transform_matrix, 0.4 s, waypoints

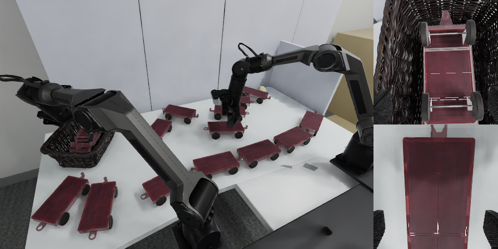R 356 -13 85, 3 13 -99, 93 -37 -2, 94. L 497 564 141, 51 -19 -84, -39 -92 -3, 92. Camera -229 435 569, 74 -33 -58, -41 -91 0
right matrix: 0.366 0.930 0.031 0.356 0.921 -0.367 0.126 -0.013 0.129 -0.017 -0.992 0.085; gripper: 0.094
left matrix: 0.770 -0.388 0.507 0.497 -0.340 -0.921 -0.188 0.564 0.540 -0.028 -0.841 0.141; gripper: 0.092

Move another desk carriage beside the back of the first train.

right matrix: 0.370 0.929 0.032 0.359 0.920 -0.371 0.125 -0.014 0.128 -0.017 -0.992 0.038
left matrix: 0.792 -0.398 0.463 0.522 -0.345 -0.917 -0.197 0.539 0.503 -0.003 -0.864 0.103
